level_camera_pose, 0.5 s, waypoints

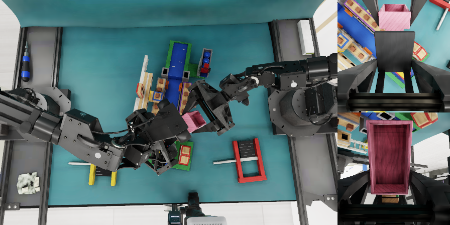R 65 605 100, -60 71 -38, 52 -1 -85, 52. L -8 562 56, 43 87 26, 53 -1 -85, 51. Camera 800, 0 98 21, 100 0 0
R516651275440571462552499415052 L498640264543587526553499415051

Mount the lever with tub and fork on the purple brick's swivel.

R515647274437567462552500414036 L499645267539588528555502417036
